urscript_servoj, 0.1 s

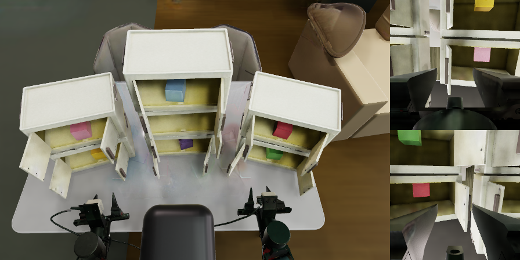R joints 10 18 2 7 10 0, 260 -246 232, 98 -1 -19, 1 100 -1, 52. L joints 7 14 3 3 2 0, 255 279 237, 98 7 -16, -7 100 -3, 54. Camera 5 -5 1063, 52 -3 -85, -5 -100 1
servoj([0.1756, 0.3209, 0.0382, 0.1203, 0.1700, -0.0044]) # right
rq_move(119) # right
servoj([0.1278, 0.2500, 0.0526, 0.0536, 0.0325, -0.0017]) # left
rq_move(114) # left

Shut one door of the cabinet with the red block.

servoj([0.3560, 0.7442, 0.1773, 0.3933, 0.3816, 0.0337]) # right
rq_move(229) # right
servoj([0.2326, 0.5110, 0.0746, 0.2922, 0.1084, 0.0284]) # left
rq_move(225) # left
